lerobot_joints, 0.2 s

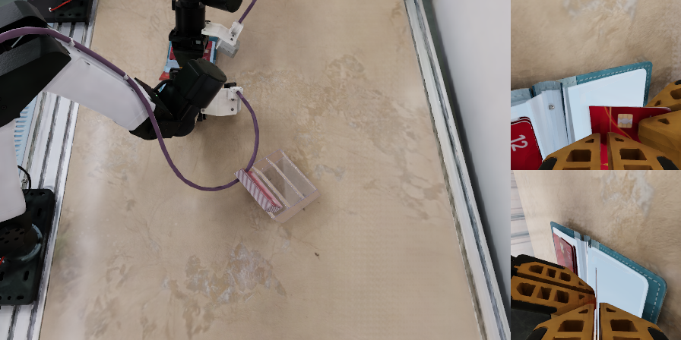R joints 34 112 47 18 -42 57, 279 20 31, 5 83 -55, -7 -55 -83, 0. L joints -32 109 64 -36 25 -29, 269 56 24, -9 -43 -90, -9 -89 44, 0. Camera 382 -537 753, 2 44 -90, 100 -3 1
{"right_j1.pos": 34.4, "right_j2.pos": 111.9, "right_j3.pos": 47.1, "right_j4.pos": 18.0, "right_j5.pos": -41.6, "right_j6.pos": 56.7, "right_grip.pos": 0, "left_j1.pos": -31.8, "left_j2.pos": 108.9, "left_j3.pos": 64.4, "left_j4.pos": -35.8, "left_j5.pos": 24.9, "left_j6.pos": -29.0, "left_grip.pos": 0}

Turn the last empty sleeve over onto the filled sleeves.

{"right_j1.pos": 33.6, "right_j2.pos": 110.1, "right_j3.pos": 46.7, "right_j4.pos": 14.6, "right_j5.pos": -40.6, "right_j6.pos": 55.8, "right_grip.pos": 0, "left_j1.pos": -32.7, "left_j2.pos": 103.8, "left_j3.pos": 64.3, "left_j4.pos": -42.1, "left_j5.pos": 19.6, "left_j6.pos": -29.1, "left_grip.pos": 0}
